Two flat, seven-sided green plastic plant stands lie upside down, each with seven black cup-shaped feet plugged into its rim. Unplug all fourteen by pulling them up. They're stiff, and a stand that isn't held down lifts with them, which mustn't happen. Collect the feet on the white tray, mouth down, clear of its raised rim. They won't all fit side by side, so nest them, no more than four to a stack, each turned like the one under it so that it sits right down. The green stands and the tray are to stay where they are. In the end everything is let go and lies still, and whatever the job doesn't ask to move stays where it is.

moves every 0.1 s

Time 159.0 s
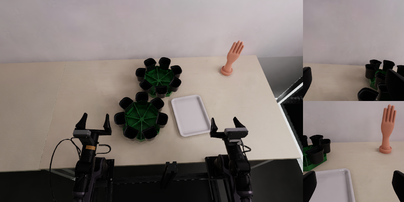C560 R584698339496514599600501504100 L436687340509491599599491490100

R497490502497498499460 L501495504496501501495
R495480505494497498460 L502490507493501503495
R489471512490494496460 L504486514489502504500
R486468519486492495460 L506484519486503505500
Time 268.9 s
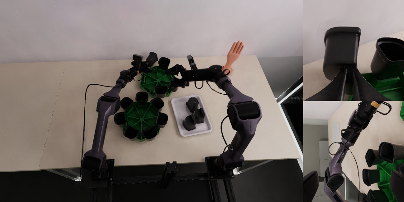C560 R520687391409537517538593504094 L495732459560531574580483442011

L497477502
L497488502
L497492502
L497491503
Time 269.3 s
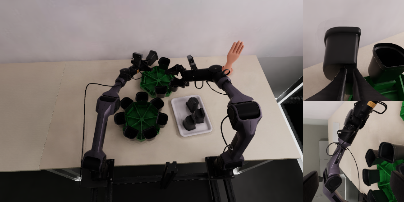C560 R520687391409537517538593504094 L495730459560531573580483442011

L497491503
L497492502
L497493502
L498495501
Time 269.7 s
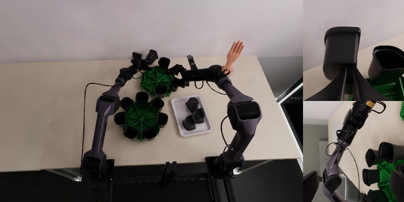C560 R520687391409537517538593504094 L495728459560531574580483442011

L499497501
hold
hold
hold
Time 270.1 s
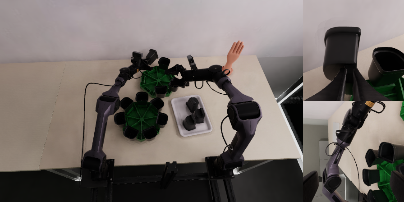C560 R520687391409537517538593504094 L495728459560530574580484442011

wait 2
L500493499
L499486498
L493473486499504502490
L488465474498508503490
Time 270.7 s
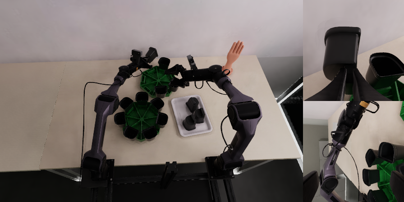C560 R520687391409537517538593504094 L495723459560530574580484442011

L486470463497511503490
L488479459497512502490
L491488456497512502490
L496497468498510502490
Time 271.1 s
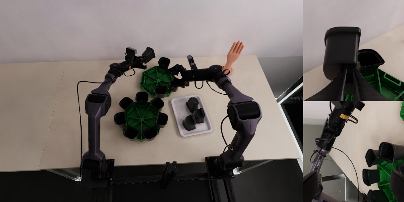C560 R520687391409537517538593504094 L488711446567533566573485433011

L499498467498510501490
L501496462499511500490
L501495455499512500490
L502496466500509499490
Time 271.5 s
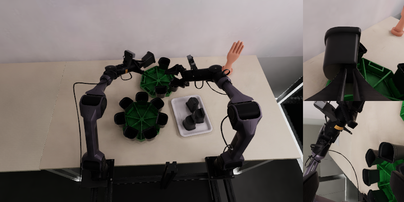C560 R520687391409537517538593504094 L488708435574534558566486426011

L503494467500508497490
L505493463500509497490
L506492456501510496490
L505494466501508497490
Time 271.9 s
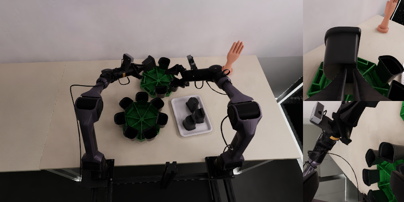C560 R520687391409537517538593504094 L488705424579532552559486420011

L506493466501508496490
L507492463501508495490
L508491456502509494490
L508494467502507495490
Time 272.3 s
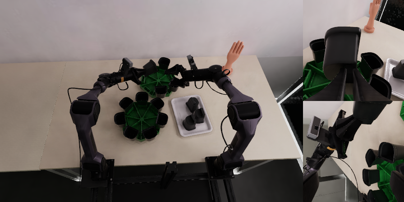C560 R520687391409537517538593504094 L490702412584528547552486416011

L508493467502507495490
L509491464503507494490
L511490457503509493490
L509492467502507494490
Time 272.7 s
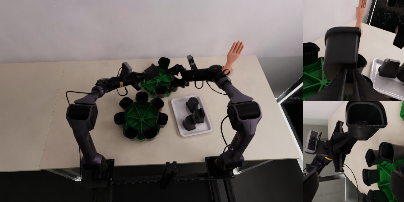C560 R520687391409537517538593504094 L491698402588523542546488412011

L510491467503507494490
L511491465503506494490
L512490463503507494490
L512492470502506494490
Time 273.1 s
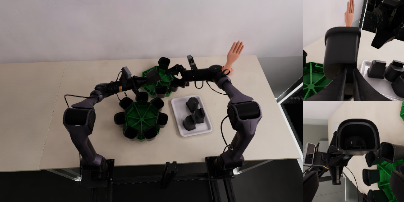C560 R520687391409537517538593504094 L493695392591517538540490409011

L513492475502505495490
L513493479502504495490
L513493481501504495490
L512494484501504495490
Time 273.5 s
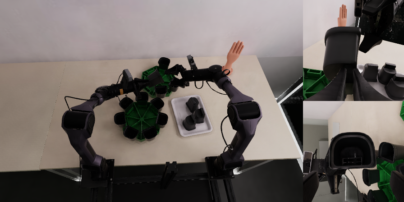C560 R520687391409537517538593504094 L496692387592513536538491408011

L510496486500503496490
L510498490500503497490
L511498494499502498490
L512498497499502498490
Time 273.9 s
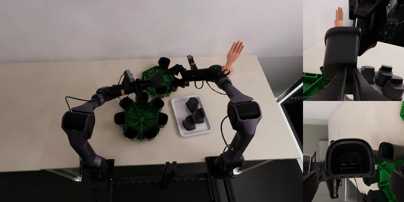C560 R520687391409537517538593504094 L498690385593512535536492407011

L512498499498502498490
L509498501
L507500501
L505503500
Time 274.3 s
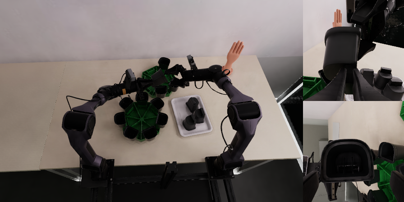C560 R520687391409537517538593504094 L500689386593511534535493407011

L504504499
L504504499
L504504499
L503504499
L502502499
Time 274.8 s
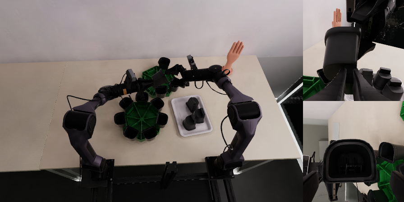C560 R520687391409537517538593504094 L501689386593511534535491407011

hold
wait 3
R497499502502500500500
R495497504503500501500
R489499506504500501500
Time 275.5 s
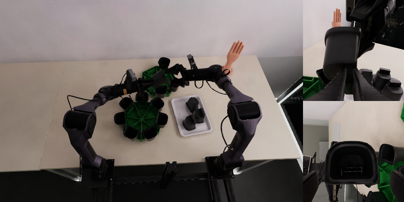C560 R520686392408536519537593506094 L501689386594511534535491407011

R483501506503500501500
R478506505
R476511504
R481512503
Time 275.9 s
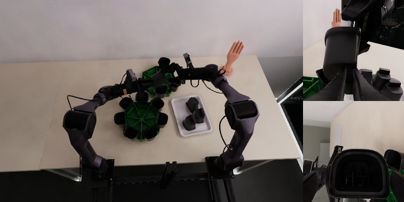C560 R515686393408534520536593509094 L501689386594511533534491407011

R486511503
R491509502499500499490
R494507501499500499490
R496507500499499500495
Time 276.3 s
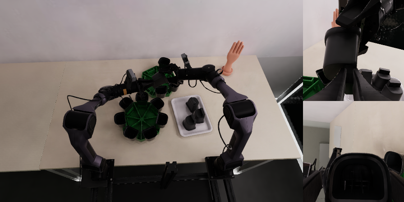C560 R513687394408535521537593508085 L501689385594511533534490407011

R496506499
R496506499
R495506499
R496505498499499500472
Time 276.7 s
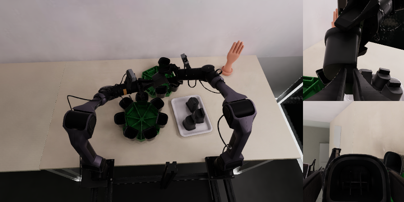C560 R512688395408535520537593508079 L501689386594511533534490407011

R497503498499499500472
R498501498499500500484
R499501498499500500484
R499501499500500500484
R499501499
R499501499
R499501499 L500501500500500500540
L500501500501500500540
